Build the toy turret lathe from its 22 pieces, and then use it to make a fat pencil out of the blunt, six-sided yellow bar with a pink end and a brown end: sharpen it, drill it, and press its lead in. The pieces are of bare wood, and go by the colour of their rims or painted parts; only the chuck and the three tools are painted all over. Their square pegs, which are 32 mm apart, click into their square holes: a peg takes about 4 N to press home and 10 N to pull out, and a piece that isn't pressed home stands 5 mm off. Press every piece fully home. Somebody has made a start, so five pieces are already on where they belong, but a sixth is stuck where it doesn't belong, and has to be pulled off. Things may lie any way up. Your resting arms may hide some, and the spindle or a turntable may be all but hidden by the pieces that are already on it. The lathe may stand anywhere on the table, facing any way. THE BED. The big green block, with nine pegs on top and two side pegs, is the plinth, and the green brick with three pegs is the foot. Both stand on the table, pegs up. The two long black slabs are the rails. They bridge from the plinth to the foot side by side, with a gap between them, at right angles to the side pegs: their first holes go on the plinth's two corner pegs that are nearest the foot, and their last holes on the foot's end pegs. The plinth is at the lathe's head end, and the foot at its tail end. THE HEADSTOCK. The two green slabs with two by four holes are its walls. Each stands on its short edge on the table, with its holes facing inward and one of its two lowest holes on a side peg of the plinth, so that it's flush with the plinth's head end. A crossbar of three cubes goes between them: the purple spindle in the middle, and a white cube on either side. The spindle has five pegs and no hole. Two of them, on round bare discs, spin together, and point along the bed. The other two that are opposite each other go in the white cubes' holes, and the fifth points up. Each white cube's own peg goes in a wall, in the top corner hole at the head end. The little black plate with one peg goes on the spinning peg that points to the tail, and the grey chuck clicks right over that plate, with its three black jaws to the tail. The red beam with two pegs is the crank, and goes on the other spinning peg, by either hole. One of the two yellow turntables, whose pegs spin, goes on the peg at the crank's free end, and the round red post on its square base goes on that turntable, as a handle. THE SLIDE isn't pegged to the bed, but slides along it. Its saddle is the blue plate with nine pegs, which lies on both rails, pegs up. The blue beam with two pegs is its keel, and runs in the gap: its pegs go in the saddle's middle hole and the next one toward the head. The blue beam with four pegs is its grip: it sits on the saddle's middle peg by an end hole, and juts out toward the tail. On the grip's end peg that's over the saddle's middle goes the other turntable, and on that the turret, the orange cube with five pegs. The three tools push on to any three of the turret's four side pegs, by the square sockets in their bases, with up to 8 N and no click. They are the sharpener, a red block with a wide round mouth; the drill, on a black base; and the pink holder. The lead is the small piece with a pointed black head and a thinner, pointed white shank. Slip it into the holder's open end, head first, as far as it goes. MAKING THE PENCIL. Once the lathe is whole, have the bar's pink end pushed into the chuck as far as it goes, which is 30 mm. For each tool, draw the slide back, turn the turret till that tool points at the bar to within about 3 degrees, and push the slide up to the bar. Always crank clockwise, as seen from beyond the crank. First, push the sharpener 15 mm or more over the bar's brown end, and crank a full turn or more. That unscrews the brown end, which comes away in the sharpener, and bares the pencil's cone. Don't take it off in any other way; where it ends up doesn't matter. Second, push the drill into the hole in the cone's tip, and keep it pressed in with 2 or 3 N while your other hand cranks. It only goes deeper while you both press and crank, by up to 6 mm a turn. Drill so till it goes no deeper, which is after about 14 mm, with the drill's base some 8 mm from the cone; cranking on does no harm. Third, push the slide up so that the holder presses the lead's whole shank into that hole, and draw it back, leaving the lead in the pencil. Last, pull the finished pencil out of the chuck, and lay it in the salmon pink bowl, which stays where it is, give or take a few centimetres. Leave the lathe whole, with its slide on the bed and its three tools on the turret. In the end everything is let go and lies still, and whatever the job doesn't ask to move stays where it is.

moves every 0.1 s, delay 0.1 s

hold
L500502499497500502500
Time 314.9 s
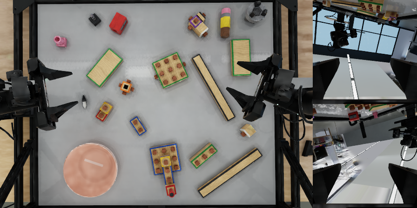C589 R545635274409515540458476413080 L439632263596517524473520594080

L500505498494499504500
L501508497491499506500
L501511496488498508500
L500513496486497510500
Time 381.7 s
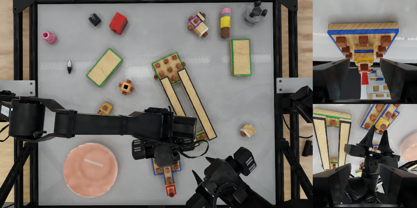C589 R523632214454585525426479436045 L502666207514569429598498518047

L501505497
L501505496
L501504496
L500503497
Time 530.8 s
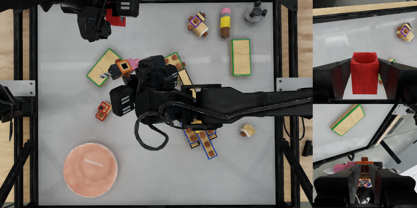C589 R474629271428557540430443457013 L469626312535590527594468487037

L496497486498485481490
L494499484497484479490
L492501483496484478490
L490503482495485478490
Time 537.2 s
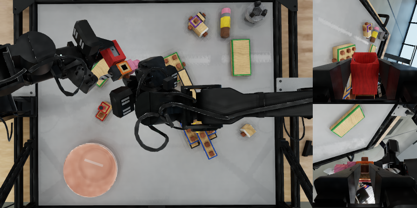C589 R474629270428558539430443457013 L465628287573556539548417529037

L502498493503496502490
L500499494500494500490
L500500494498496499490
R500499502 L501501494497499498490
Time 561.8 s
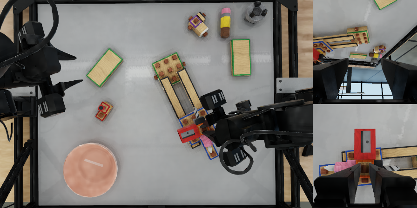C589 R527645235453587485468499595013 L449616272561578518473499596051

R498498502500499501490
R498498502500494501490
R500499502500492501490
R501498501500494501490
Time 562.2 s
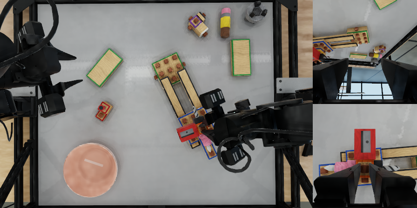C589 R527645235454587482462499593013 L449616272561578518473499596051

R502498500500501501490
R502498500500507500490
R501499499500508500490
R500499498499506501490
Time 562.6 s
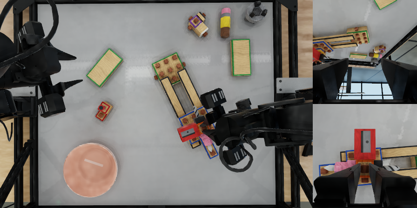C589 R527645235453587485468498595013 L449616272561578518473499596051

R499499499499500501490
R498498500500495500490
R498498500500495500490
R498498499
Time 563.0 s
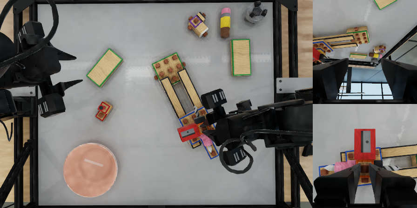C589 R527645235454587484464499593013 L449616272561578518473499596051

R499499500
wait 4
R500500500
R500502500
R500504500
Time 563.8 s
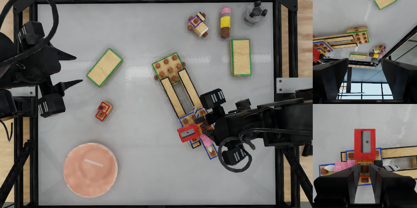C589 R527645235453587483465499594013 L449616272561578518473499596051

R500505500
R500504500
R501505500
R501506500
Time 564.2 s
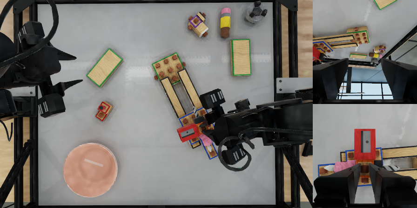C589 R527646235453587483465499594013 L449616272561578518473499596051

R502506500501500499490
R502506501
R502506501500500498490
R502505501
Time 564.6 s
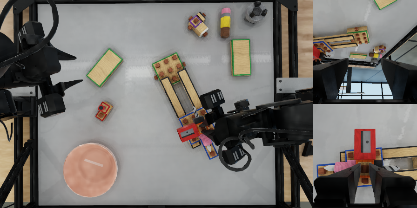C589 R527647235452586483464499593013 L449616272561578518473499596051

R502504500
R502504500
R502505501
R502505501
R502505501
R502504500
R502505500
R500501499500500500490
R499497499500500501490
R500498499500492501490
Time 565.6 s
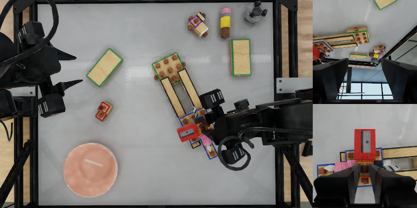C589 R527647235453586483464499593013 L449616272561578518473499596051

R500499498500485500490
R500500498499481500490
R500500497499481500490
R500500497500481500490
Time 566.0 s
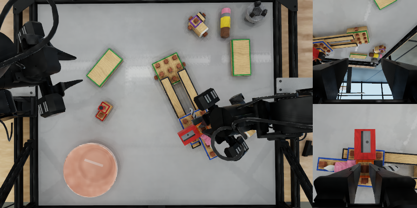C589 R527647235457586472445500583013 L449616272561578518473499596051

R501500497500481500490
R501500497500481500490
R501500498500481500490
R501500498500481500490
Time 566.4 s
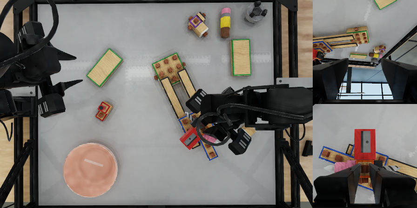C589 R527647234468586460423500564013 L449616272561578518473499596051

R501500498499481500490
R501499497499481500490
R502499497500481500490
R501500498500489500490
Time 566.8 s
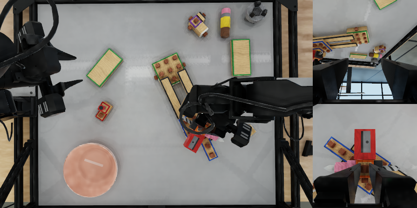C589 R528646233478585453409500542013 L449616272561578518473499596051

R500500499499496500490
hold
hold
hold
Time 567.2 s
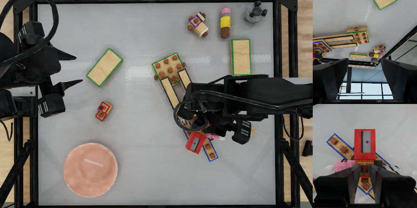C589 R528646233479585452409501541013 L449616272561578518473499596051

hold
R500500500500500499515
R500500500500500499515
R500500500500500500513
hold
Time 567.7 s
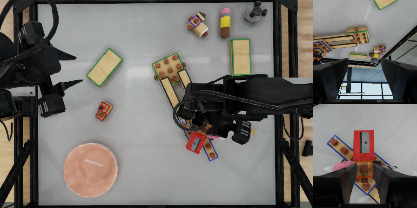C589 R528646233480585451409502541027 L449616272561578518473499596051

hold
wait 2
R501496502 L501506502498499504510
R502493504 L502512503496497508510
R501490505 L503515504494497509506
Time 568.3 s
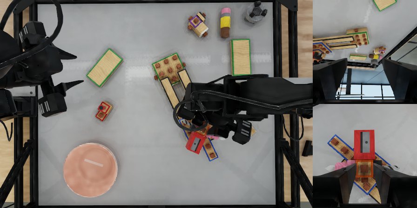C589 R528645234480585452409502541027 L449618273556581517471500596060

R501491505 L503513504495497508500
R500492508500502500500 L503513504495497508510
R498495511500503500500 L503514503495497509510
R497495512500503501500 L502514504494496509506
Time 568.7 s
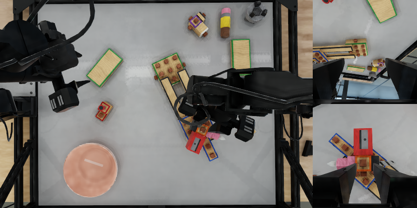C589 R528642237479585452410502543027 L451623274546588513467503594069

R497496510500503501500 L502513503495496508500
R497498511500504500500 L502511503496497507510
R496499513500505500500 L502511503496497507510
R495500514500505500500 L501511503495497507506
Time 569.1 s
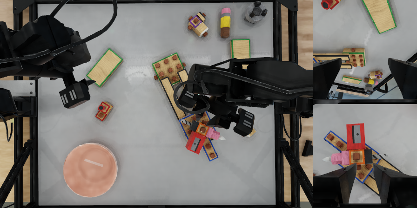C589 R526641242476585453412501548027 L452628276536593509462506592078

R495500514500505500500 L501511503495497507500
R496500513501504500500 L500510502496497506500
R496502513501504500500 L500510502497497506500
R495503513500505500500 L501510502496497506500
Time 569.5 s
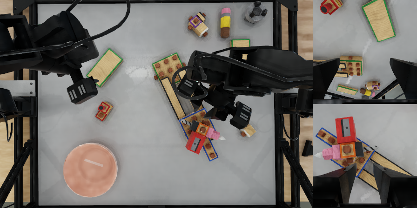C589 R525641247473585456415501553027 L452633277528596504458508590078

R495504513500505500500 L500510502496497506500
R495504514500506500500 L500510503496497506500
R495504514500506500500 L500510503496498506500
R497503509500504500500 L500507502497498504500
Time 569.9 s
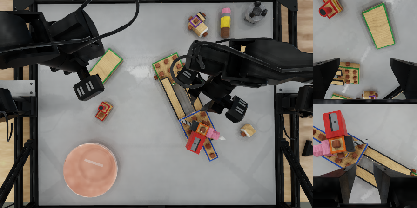C589 R522643252469585458420501560027 L452637278519598499454510588078

R498504509500503500500 L500508501497498504500
R498505512501504500500 L500509501497497505500
R497506514501505500500 L499510502496497506500
R496506513500505500500 L499509502496497507500
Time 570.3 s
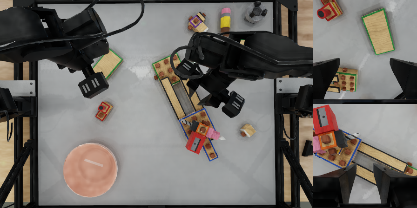C589 R521645257467586461424500565027 L452641279512599495450511586078

R497507514500505500500 L500509502496497507500
R498505510500504500500 L500507501498498505500
R498505509500503500500 L499508501498498504500
R498506511500504500500 L499509502497497505500
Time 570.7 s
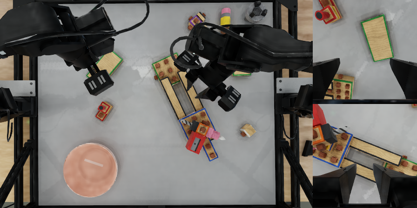C589 R520647261465586462427500568027 L452644279506599492447510584078

R498508514500505500500 L499510502496497506500
R498508513500505500500 L499509502496497506500
R498507513501505500500 L498509502496497506500
R498505510501503500500 L499507501497498504500
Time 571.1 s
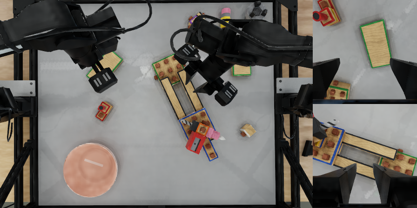C589 R519650266462586465432500573027 L452648280498599486443510581078

R500506510500503500500 L499508501497498504500
R500508511500504500500 L499509501497497506500
R500510512500505500500 L498509501497497507500
R500509512500505500500 L498509501497497506500
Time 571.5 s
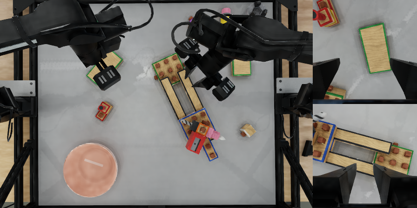C589 R519653270461586468436499577027 L451651280492598482439510579078

R500509512500504500500 L498509502497497506500
R500507510500503500500 L499507502497497504500
R500508509500503500500 L498507501497497505500
R501509510500504500500 L498509500497497505500
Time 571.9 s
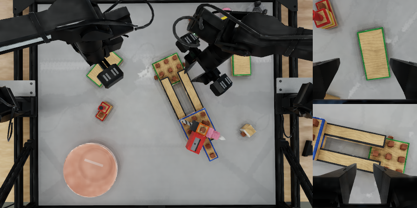C589 R519656274459586470440499580027 L451654281486596477436509576078

R501510511500504500500 L498509500497497506500
R501509512500504500500 L498509501496497506500
R501510512501504500500 L497509501496497506500
R501508509501504500500 L498508501497497505500
